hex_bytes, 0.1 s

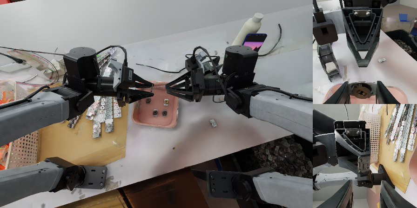R 37 368 206, -99 14 1, 14 99 8, 30. L -29 372 206, 98 18 2, 1 6 -100, 29. Camera 554, -2 92 39, 100 2 0

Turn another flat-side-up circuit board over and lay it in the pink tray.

7E584F78F76D7FF7CEB077B78037FE7F471F812BF4
